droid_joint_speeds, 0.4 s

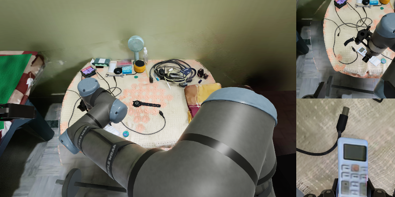R joints -40 -126 -86 -58 90 1, 537 186 34, -1 -1 -100, 76 -65 0, 44. L joints -44 -53 -111 -86 69 42, 374 310 421, 48 -2 -88, 0 -100 2, 88. Camera 146 -4 762, 62 -3 -79, -4 -100 0

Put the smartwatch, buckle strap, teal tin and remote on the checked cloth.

[0.00, 0.02, 0.01, -0.03, 0.00, 0.00, 0.95, 0.00, 0.00, 0.00, 0.00, 0.00, 0.00, 0.00]
